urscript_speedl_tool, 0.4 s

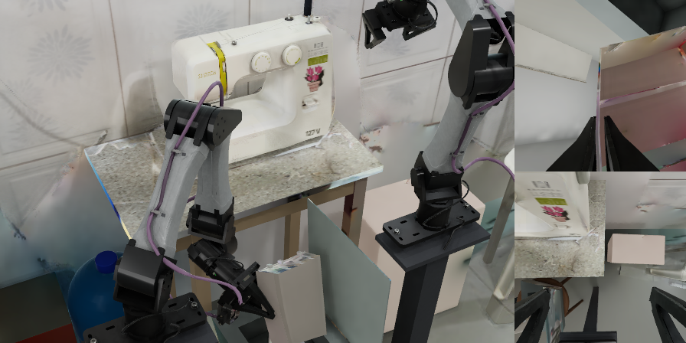R 273 589 1229, -21 89 42, 90 0 43, 90. L 26 968 823, 75 39 -53, 45 29 85, 7. Camera 903, 0 61 80, 100 0 0

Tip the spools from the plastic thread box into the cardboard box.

speedl(in_tool([0.000, 0.000, 0.000, 0.00, 0.00, 0.00]), a=5) # right
rq_move(0) # right
speedl(in_tool([0.003, 0.007, -0.006, -0.07, -0.12, 0.00]), a=5) # left
rq_move(255) # left
